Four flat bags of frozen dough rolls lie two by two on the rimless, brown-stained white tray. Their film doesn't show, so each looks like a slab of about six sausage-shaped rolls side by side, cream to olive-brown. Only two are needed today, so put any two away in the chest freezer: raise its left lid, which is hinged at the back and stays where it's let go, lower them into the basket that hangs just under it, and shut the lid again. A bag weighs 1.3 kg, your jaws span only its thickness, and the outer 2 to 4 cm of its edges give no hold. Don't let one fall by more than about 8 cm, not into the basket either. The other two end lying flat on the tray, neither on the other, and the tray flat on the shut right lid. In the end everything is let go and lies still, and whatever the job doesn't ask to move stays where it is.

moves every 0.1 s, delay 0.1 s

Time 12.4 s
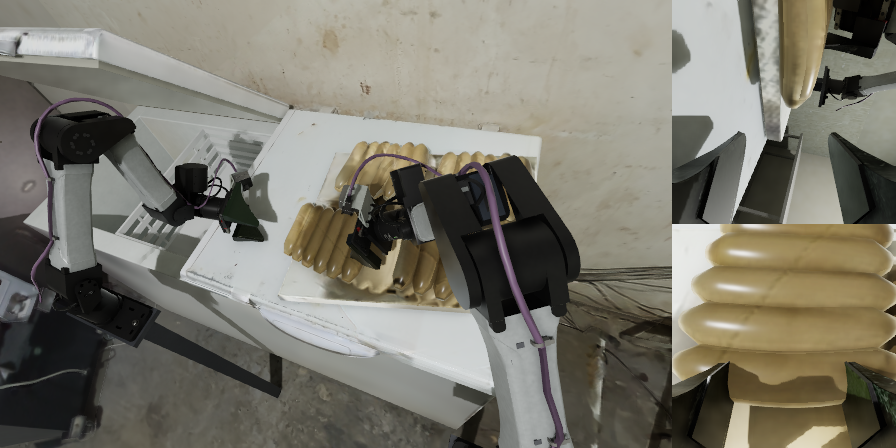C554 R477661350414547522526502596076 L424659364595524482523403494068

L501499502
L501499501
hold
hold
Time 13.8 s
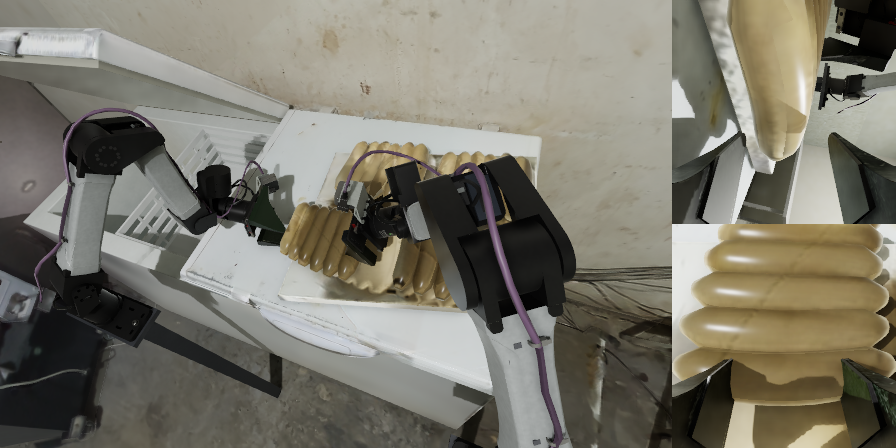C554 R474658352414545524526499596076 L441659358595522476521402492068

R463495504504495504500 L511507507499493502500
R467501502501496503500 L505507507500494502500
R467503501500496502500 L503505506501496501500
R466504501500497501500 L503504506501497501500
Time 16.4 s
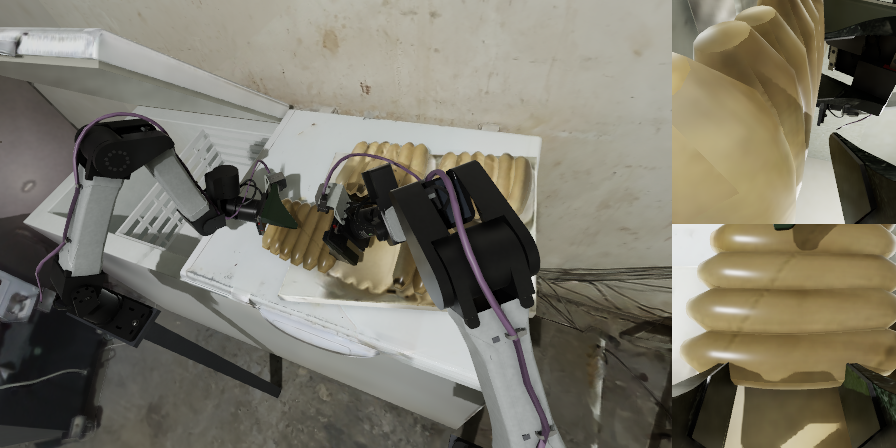C554 R466662354415547523527501596076 L446660360596523481522403494069

R500497501 L497502498
R500497501 L497502498
R500497501 L497502498
R500497501 L498502498
R500497501
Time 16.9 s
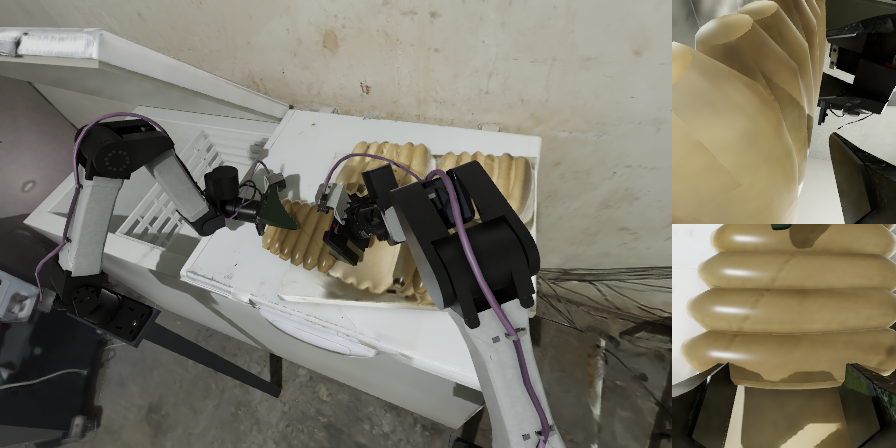C554 R466662354415547523527501596076 L446661360595523481522403493069

R500497501
R500497501
R500497501 L499501500499500500460
R499497501 L500501500499500500460
R499497501 L500498500500500499460
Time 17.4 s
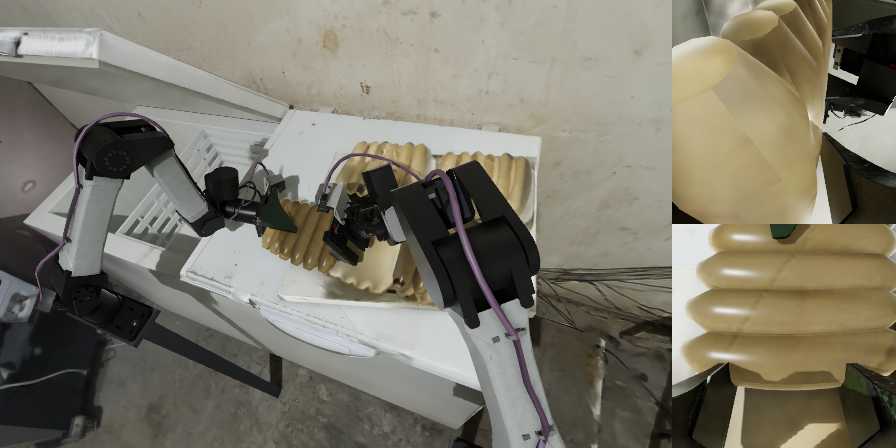C554 R466662354415547523527501596076 L446662360595525482524403494050

R500497501 L501498500500501499460
R500497501 L501498500500501499460
R500497501 L501498500501501499460
R500497501
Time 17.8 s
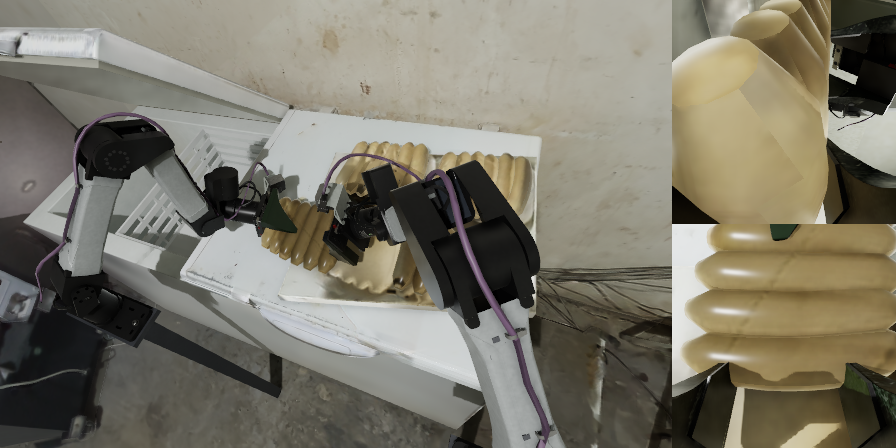C554 R466662354415547523527501596076 L446661359595524482524403494046

R510486497500499500492 L500487500499500496490
R520474494500500500492 L499476501498500493490
R534462496500502500488 L494456503497500489490
R541451502501503500492 L489438504496501486460
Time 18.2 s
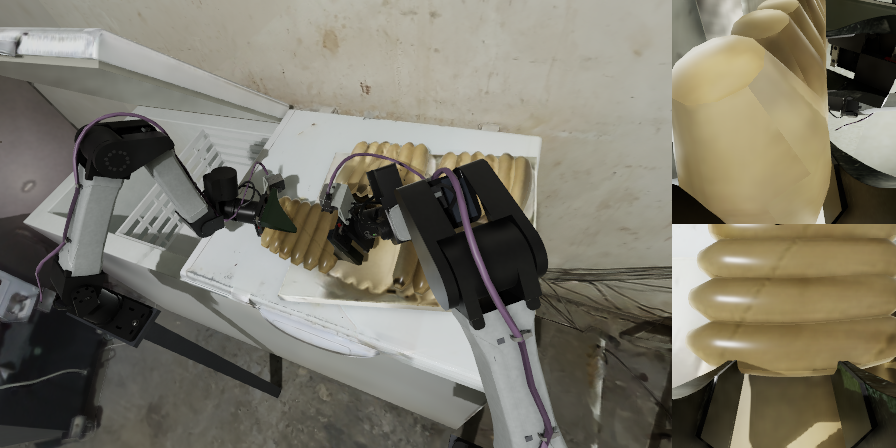C554 R470660352416549523528504596067 L445660359596523482522403495043

R546453514501507498485 L485430506496501487460
R549462519498510496490 L484424509498502485461
R551474532496515494483 L493428509503504484462
R554480543495519492489 L501434506508506483462
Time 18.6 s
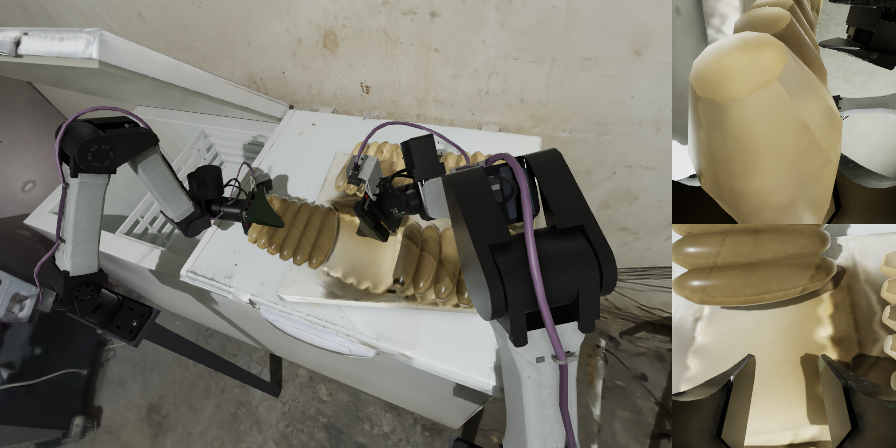C554 R484649356418549530536503593052 L440655360596522485523403507039

R557486552495523490481 L505442502510508483490
R558497553492525489487 L505448499510509484490
R558516550489527490479 L505450498510509484490
R557531544485527490487 L505450499511509484490
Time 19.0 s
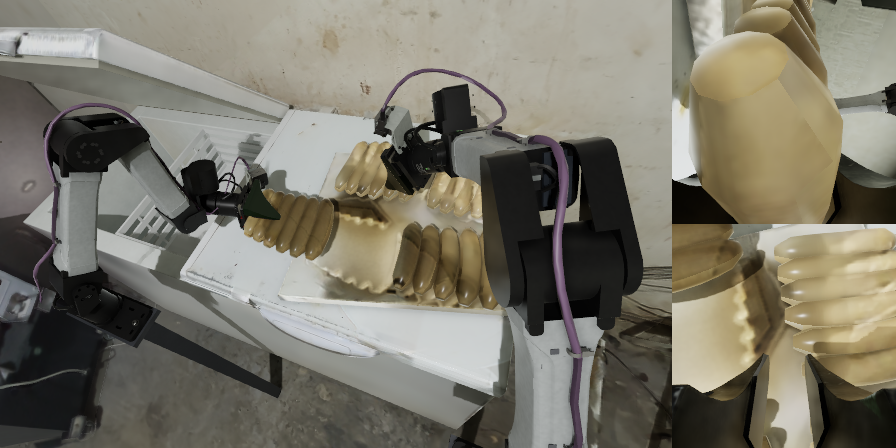C554 R503638376431554549556498582026 L439651362597520487522403511039

R553536537485525491484 L505451500512508484490
R548532535486524492491 L505455501514506485490
R539525528489520493488 L505465502514505487490
R532522523491517494495 L504477504512502490490
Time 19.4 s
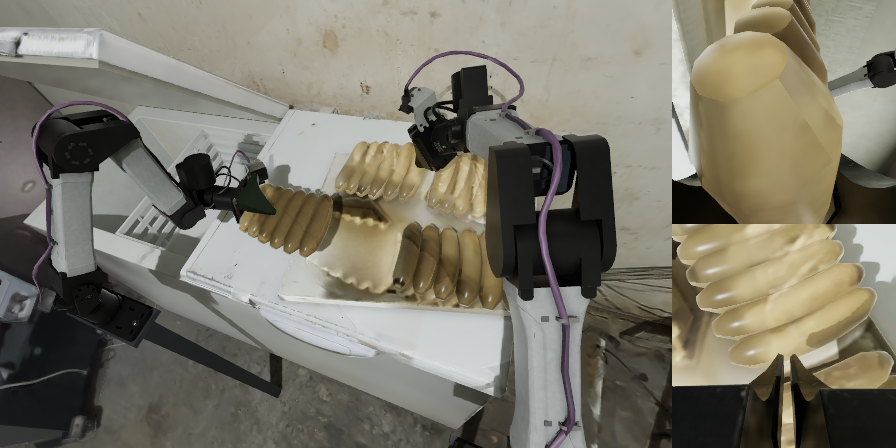C554 R518643390448563557574499568003 L439643360597514481516402509039

R520520511492512496500 L504488505509500493490
R512519504493508498500 L504495506506498496490
R507518500494505499500 L504498507504497498490
R505515501496504499500 L503500507503496499490
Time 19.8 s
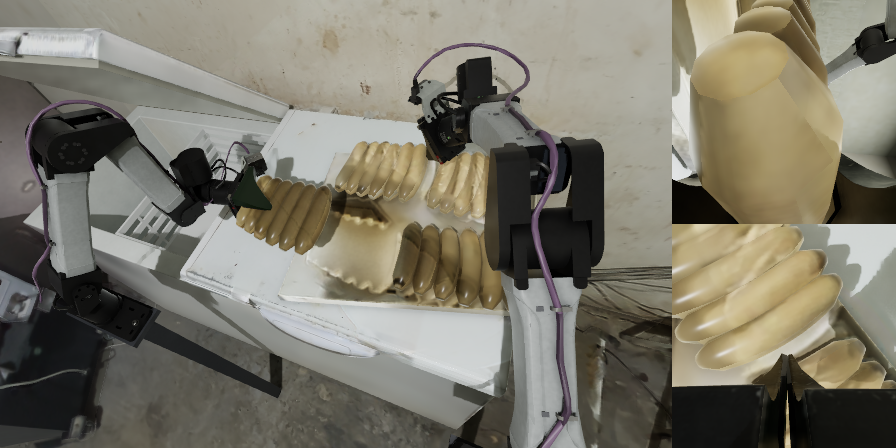C554 R524645394455567559579500561000 L439638360597509478509400502039

R505514503497504499500 L502501506502496499490
R505514503497503499500 L502502505501497500490
R504512502498503499500 L502502505501497500490
R503508501 L502502504501497500490
